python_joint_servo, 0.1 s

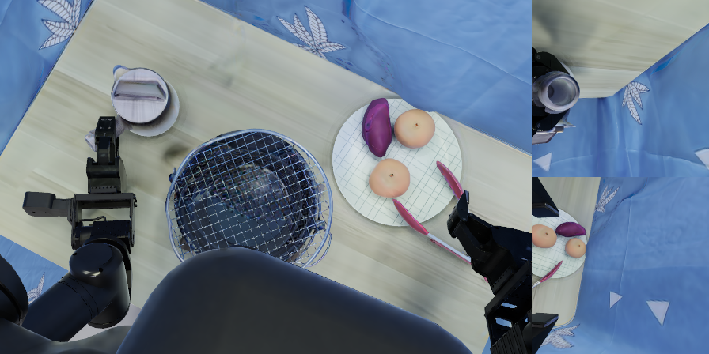R joints 28 -11 -11 -160 -28 79 -7, 352 -224 311, 78 13 -61, 15 -99 -2, 107. L joints 37 17 -13 -92 118 -39 -27, 263 394 70, 85 46 -25, 29 -1 96, 32. Camera 157 32 965, 15 7 -99, 40 -92 0
right.servo_j([0.488, -0.198, -0.194, -2.795, -0.490, 1.387, -0.120])
right.gripper.move(0.107)
left.servo_j([0.653, 0.292, -0.224, -1.612, 2.068, -0.675, -0.472])
left.gripper.move(0.032)

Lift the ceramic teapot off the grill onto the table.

left.servo_j([0.652, 0.293, -0.227, -1.616, 2.067, -0.679, -0.468])
left.gripper.move(0.058)
